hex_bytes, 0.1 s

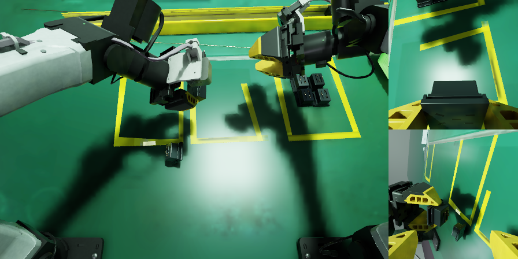R 134 391 329, -90 41 11, 43 88 22, 62. L -3 424 276, 70 70 9, -4 17 -98, 44. Camera 563, 0 92 39, 100 0 0

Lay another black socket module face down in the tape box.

8007E383384E80980556B80F7B77E98148A9811FFF
